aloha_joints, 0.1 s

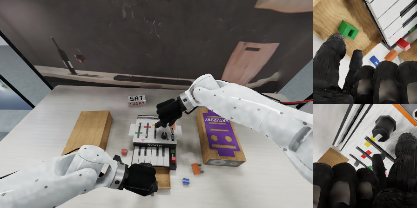R joints -26 -65 9 -55 -104 -50 -51, 493 -44 119, -11 0 -99, -5 -100 0, 34, tips -9 -119 185, -12 -169 185, -4 -125 121, 9 -128 111, 20 -126 100. L joints 61 -41 -21 -110 106 -37 14, 279 26 65, 1 -1 -100, 6 -100 1, 23, tips 3 124 185, -2 164 183, 1 124 124, 13 124 111, 23 124 101. Camera 162 -14 613, 67 1 -74, 1 -100 -1
[1.067, -0.710, -0.360, -1.923, 1.847, -0.643, 0.245, 0.24, 0.003, 0.124, 0.185, -0.002, 0.164, 0.183, 0.001, 0.124, 0.124, 0.013, 0.124, 0.111, 0.023, 0.124, 0.101, -0.446, -1.137, 0.156, -0.954, -1.823, -0.872, -0.898, 0.36, -0.009, -0.119, 0.185, -0.012, -0.169, 0.185, -0.004, -0.125, 0.121, 0.009, -0.128, 0.111, 0.020, -0.126, 0.100]

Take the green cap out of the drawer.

[1.098, -0.781, -0.413, -1.835, 1.668, -0.672, 0.147, 0.34, 0.002, 0.121, 0.186, -0.002, 0.165, 0.184, 0.001, 0.124, 0.124, 0.013, 0.124, 0.111, 0.023, 0.124, 0.101, -0.501, -1.042, 0.212, -1.156, -1.706, -0.978, -0.758, 0.40, -0.008, -0.120, 0.185, -0.012, -0.169, 0.185, -0.004, -0.125, 0.121, 0.009, -0.128, 0.111, 0.020, -0.126, 0.100]
